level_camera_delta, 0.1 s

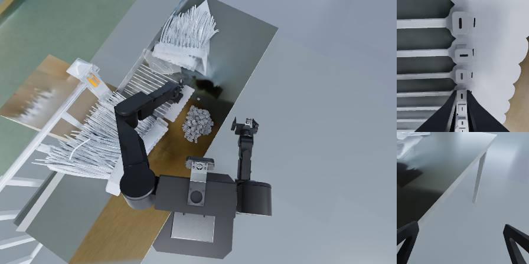R 279 1139 424, 9 36 93, 100 0 -10, 99. L -134 1195 566, -1 100 0, 86 0 -51, 11. Camera 1212, 1 96 29, 100 -1 0

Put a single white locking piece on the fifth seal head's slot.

L500500500500500500522
